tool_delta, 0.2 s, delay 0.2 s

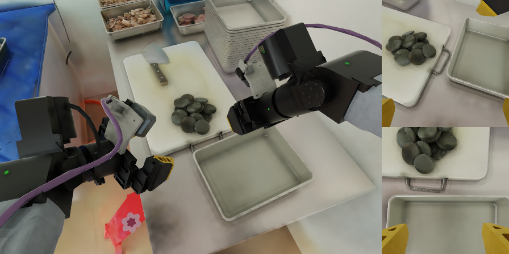R 124 406 320, -26 86 45, 90 4 44, 62. L -81 386 232, 63 53 56, 68 -5 -73, 93. Camera 593, -1 81 58, 100 1 0

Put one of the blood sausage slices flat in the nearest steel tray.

R529471543502509495501 L512509499496506504500
